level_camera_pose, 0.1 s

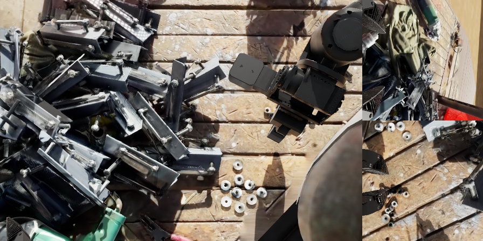R 198 973 190, 0 100 -1, 48 1 88, 26. L -326 819 -9, -29 59 75, 93 -2 37, 92. Camera 1018, 0 98 20, 100 0 0
R549743297500600499548501588026 L418705248471559575593498537092

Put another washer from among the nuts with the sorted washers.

R560741309500600500532500595026
